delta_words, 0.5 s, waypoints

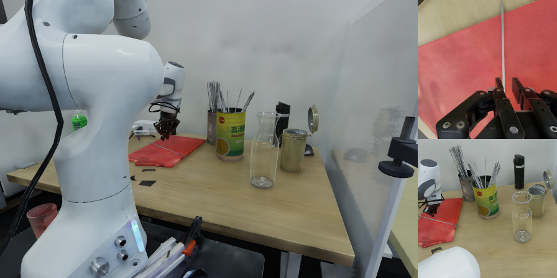R -209 309 984, -25 94 25, 68 -1 73, 21. Camera 386, 0 31 95, 100 0 0

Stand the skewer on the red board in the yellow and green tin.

R left 62 down 18 away 64 tipnear 12 cw 1 tipright 13 close 1
